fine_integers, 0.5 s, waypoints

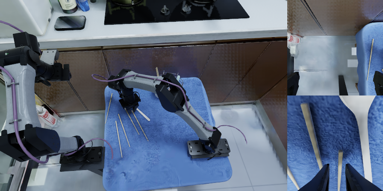R 222 60 28, -24 -8 -97, 41 -91 -3, 19. L 274 357 296, 45 1 -89, 1 -100 -1, 90. Camera -186 10 840, 53 -2 -85, -6 -100 -1
22212,6044,2755,30232,6465,-3973,1891,27377,35708,29632,-30472,-163,-7303,8960

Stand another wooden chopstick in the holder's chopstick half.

21827,5315,1217,29747,6262,-4439,1934,27372,35705,29640,-30475,-168,-7305,8960
